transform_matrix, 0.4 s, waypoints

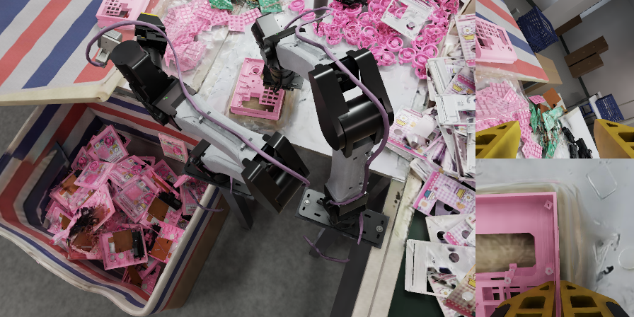R 276 86 59, 30 4 -95, 15 -99 1, 2. L 172 381 276, 82 57 -10, 35 -36 87, 55. Camera -226 -91 863, 30 24 -92, 39 -91 -12
right matrix: 0.942 0.151 0.301 0.276 0.146 -0.988 0.038 0.086 0.303 0.009 -0.953 0.059; gripper: 0.002
left matrix: -0.456 0.354 0.816 0.172 0.742 -0.355 0.569 0.381 0.492 0.865 -0.101 0.276; gripper: 0.055

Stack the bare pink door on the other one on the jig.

right matrix: 0.937 0.159 0.313 0.277 0.151 -0.987 0.049 0.088 0.316 0.002 -0.949 0.065; gripper: 0.000
left matrix: -0.456 0.354 0.817 0.172 0.743 -0.355 0.568 0.381 0.491 0.865 -0.101 0.276
